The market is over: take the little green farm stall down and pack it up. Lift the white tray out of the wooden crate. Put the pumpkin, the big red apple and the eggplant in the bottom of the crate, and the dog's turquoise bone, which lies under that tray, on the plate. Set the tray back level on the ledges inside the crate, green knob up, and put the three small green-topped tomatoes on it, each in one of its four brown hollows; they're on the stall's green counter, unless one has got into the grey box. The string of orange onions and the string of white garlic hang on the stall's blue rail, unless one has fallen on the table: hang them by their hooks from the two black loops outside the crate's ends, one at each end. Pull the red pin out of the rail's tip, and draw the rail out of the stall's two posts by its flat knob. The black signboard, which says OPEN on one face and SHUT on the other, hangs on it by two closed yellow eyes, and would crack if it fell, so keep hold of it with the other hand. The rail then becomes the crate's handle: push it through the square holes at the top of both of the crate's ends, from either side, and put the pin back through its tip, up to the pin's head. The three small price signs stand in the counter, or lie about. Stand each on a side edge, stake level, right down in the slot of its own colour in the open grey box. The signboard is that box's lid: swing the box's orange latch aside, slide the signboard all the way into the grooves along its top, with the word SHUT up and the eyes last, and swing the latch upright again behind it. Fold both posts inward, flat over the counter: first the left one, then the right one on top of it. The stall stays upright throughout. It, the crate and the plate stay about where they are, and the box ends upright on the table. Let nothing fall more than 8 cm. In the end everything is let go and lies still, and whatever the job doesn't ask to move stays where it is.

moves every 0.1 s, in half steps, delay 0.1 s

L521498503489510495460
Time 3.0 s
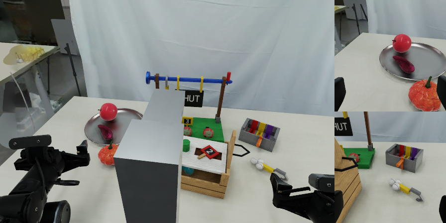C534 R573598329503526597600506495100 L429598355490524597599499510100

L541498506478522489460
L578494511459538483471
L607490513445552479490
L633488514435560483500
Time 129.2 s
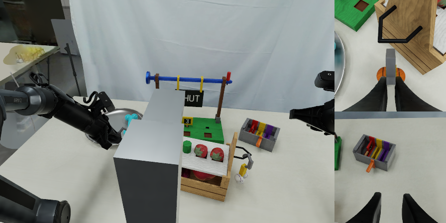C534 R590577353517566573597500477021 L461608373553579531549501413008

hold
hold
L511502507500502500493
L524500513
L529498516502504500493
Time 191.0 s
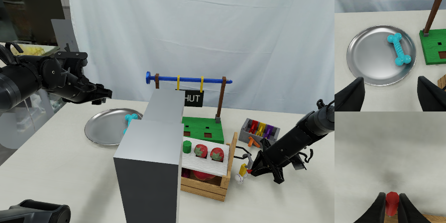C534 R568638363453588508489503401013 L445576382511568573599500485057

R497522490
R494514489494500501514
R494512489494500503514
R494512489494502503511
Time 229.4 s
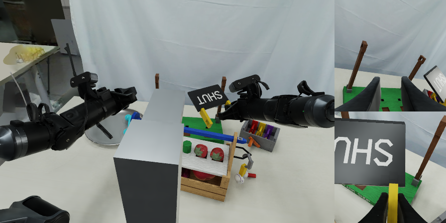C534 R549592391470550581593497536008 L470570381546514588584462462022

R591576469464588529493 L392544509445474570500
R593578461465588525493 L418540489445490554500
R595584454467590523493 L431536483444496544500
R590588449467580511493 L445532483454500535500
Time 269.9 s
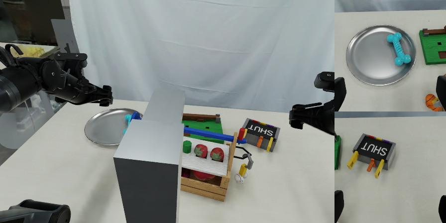C534 R590577353518566573597500477099 L445577382511568573599500485099

hold
hold
hold
hold
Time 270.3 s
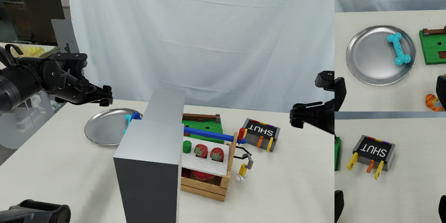C534 R591577353518565573597500477099 L445577382511568573599500485099

hold
hold
hold
hold
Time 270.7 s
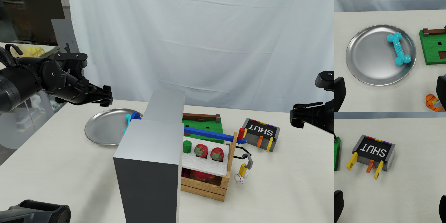C534 R591577353518565573597499477099 L445577382511568573599500485099

hold
hold
hold
hold
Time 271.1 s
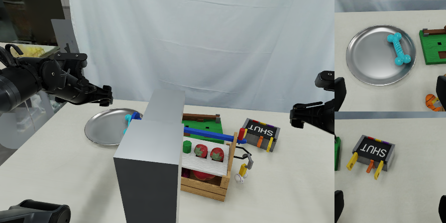C534 R591577353518565573597499477099 L445577382511568573599500485099

done
